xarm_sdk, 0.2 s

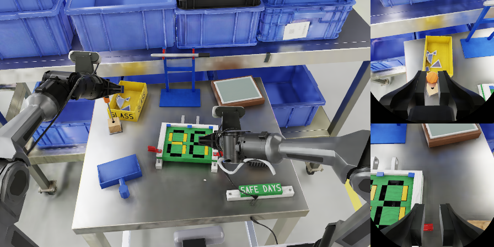R 320 -128 83, 67 -10 -73, -13 -99 1, 20. L 461 213 174, 72 -13 -68, -19 -98 0, 16. Camera -196 19 736, 67 -4 -75, -7 -100 -2
right.set_servo_cartesian([319.9, -127.6, 82.6, 179.0, -42.7, -6.8])
right.set_gripper_position(203)
left.set_servo_cartesian([460.8, 213.2, 174.4, -179.7, -47.0, -11.0])
left.set_gripper_position(161)

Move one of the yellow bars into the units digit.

right.set_servo_cartesian([351.1, -123.9, 82.9, 179.5, -45.3, -8.1])
right.set_gripper_position(196)
left.set_servo_cartesian([454.7, 201.7, 208.7, -180.3, -46.2, -11.5])
left.set_gripper_position(0)
